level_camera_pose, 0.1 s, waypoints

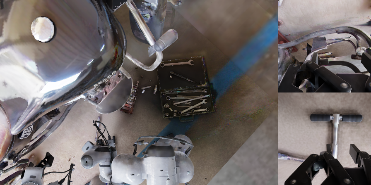R -212 1361 -239, 9 100 2, 8 1 -100, 44. L -473 1031 -230, -24 88 40, -86 0 -51, 89. Camera 1399, 1 100 10, 100 -1 0
R447840190509600502508501400044 L382758193476588540414500449089

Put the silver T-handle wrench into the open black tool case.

R447848191508600501507500400045
